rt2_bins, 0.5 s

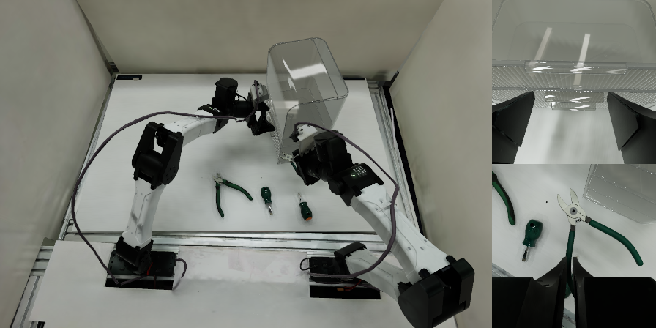R 255 -163 169, 58 41 -71, 58 -81 0, 6. L 489 -79 119, 21 -94 -27, -97 -22 2, 87. Camera -130 -24 913, 47 2 -88, 3 -100 -1

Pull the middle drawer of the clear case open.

0 128 128 128 128 128 128 255 126 125 127 128 127 128 98
